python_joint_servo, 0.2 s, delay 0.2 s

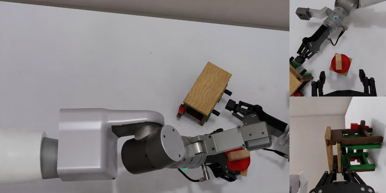R joints 50 44 -79 -53 121 50 54, 516 -121 98, 33 95 1, 0 1 -100, 11. L joints -86 32 91 -113 -89 48 11, 376 -116 176, 22 -60 -77, -94 -34 0, 71. Camera 188 36 993, 33 5 -94, 16 -99 0
right.servo_j([0.877, 0.767, -1.378, -0.923, 2.120, 0.874, 0.938])
right.gripper.move(0.011)
left.servo_j([-1.497, 0.565, 1.596, -1.974, -1.556, 0.835, 0.191])
left.gripper.move(0.071)

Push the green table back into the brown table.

right.servo_j([0.887, 0.835, -1.387, -0.898, 2.051, 0.926, 1.049])
